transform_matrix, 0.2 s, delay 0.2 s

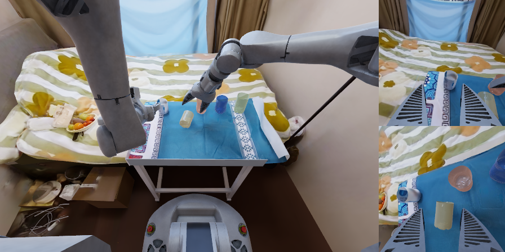R 613 19 111, 29 34 -89, -16 -90 -40, 88. L 561 220 162, 84 4 -54, 9 -99 7, 86. Base. Head 0 51. Camera 47 25 631, 64 1 -76, 1 -100 -1
right matrix: 0.944 -0.160 0.289 0.613 -0.258 -0.904 0.341 0.019 0.206 -0.396 -0.895 0.111; gripper: 0.088
left matrix: 0.533 0.094 0.841 0.561 0.112 -0.993 0.040 0.220 0.839 0.073 -0.539 0.162; gripper: 0.086
base: 0.000 0.000 0.000
head: 0.000 0.886

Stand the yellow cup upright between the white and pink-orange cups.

right matrix: 0.943 -0.175 0.282 0.613 -0.269 -0.902 0.338 0.025 0.195 -0.395 -0.898 0.105
left matrix: 0.538 0.084 0.839 0.555 0.113 -0.993 0.027 0.223 0.835 0.080 -0.544 0.164; gripper: 0.087
head: 0.000 0.885
